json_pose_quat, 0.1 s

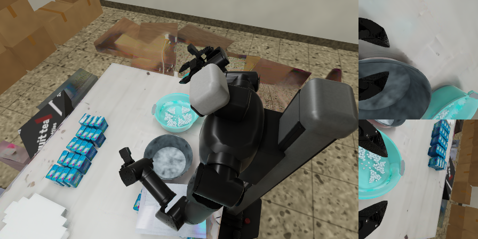R 363 -451 330, 70 26 -67, 34 -94 0, 92. L 394 40 67, 3 -61 -79, -72 -56 41, 55. Camera 51 429 1182, 19 -55 -81, -94 -33 0
{"right": {"position": [0.363, -0.451, 0.330], "rotation": [0.072, -0.900, -0.156, -0.401], "gripper": 0.092}, "left": {"position": [0.394, 0.040, 0.067], "rotation": [0.292, 0.873, -0.364, 0.139], "gripper": 0.055}}

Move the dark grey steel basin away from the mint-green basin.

{"left": {"position": [0.395, 0.035, 0.062], "rotation": [0.292, 0.873, -0.365, 0.140], "gripper": 0.054}}
